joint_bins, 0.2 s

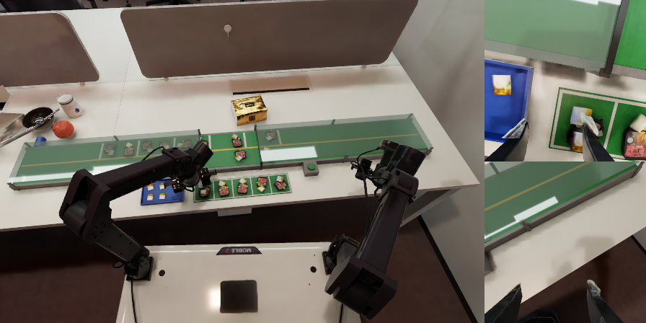R joints -35 51 48 -46 -7 -6, 225 -434 167, 57 -28 -77, -44 -90 0, 57. L joints -37 87 57 -46 -15 -49, 267 154 48, 27 7 -96, 24 -97 0, 52. Camera -166 0 866, 54 -2 -84, -3 -100 1

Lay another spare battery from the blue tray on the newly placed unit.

128 128 128 128 128 128 168 145 119 118 133 132 145 153
